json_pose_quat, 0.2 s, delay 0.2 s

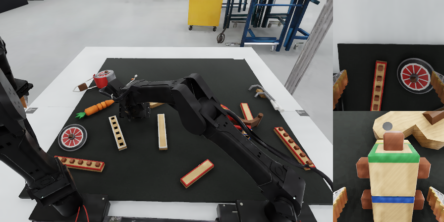R 409 164 28, 62 3 -78, 3 -100 -1, 80. L 180 467 222, 0 25 -97, 100 3 0, 86. Camera -195 -3 566, 75 4 -66, 4 -100 -1
{"right": {"position": [0.409, 0.164, 0.028], "rotation": [0.012, -0.944, -0.011, -0.330], "gripper": 0.080}, "left": {"position": [0.180, 0.467, 0.222], "rotation": [0.089, -0.690, -0.713, -0.089], "gripper": 0.086}}

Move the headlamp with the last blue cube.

{"right": {"position": [0.409, 0.163, 0.032], "rotation": [0.007, -0.944, -0.012, -0.331], "gripper": 0.020}, "left": {"position": [0.189, 0.434, 0.220], "rotation": [0.045, -0.734, -0.670, -0.100]}}
